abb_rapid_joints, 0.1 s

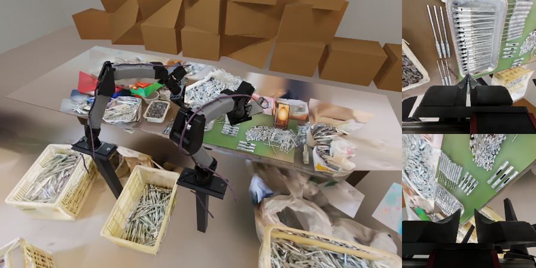R joints -21 65 56 -47 -9 40, 273 -361 164, 58 -6 -81, -70 -55 -46, 35. L joints -45 122 112 -52 -1 -49, 341 -63 125, 34 -32 -89, 1 -94 34, 3. Camera -500 -481 839, 66 25 -71, 35 -94 0
T_ROB_R: MoveAbsJ [-20.7,65.1,56.3,-46.6,-8.7,39.8], vmax, fine, tool0;
T_ROB_R: g_MoveTo 35.4;
T_ROB_L: MoveAbsJ [-44.7,122.2,111.7,-51.8,-0.9,-48.5], vmax, fine, tool0;
T_ROB_L: g_MoveTo 3.3;

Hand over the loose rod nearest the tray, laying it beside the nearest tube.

T_ROB_R: MoveAbsJ [-17.3,60.1,51.0,-43.7,-17.3,34.5], vmax, fine, tool0;
T_ROB_R: g_MoveTo 40.0;
T_ROB_L: MoveAbsJ [-45.1,133.1,125.6,-46.9,20.2,-44.7], vmax, fine, tool0;
T_ROB_L: g_MoveTo 0.0;
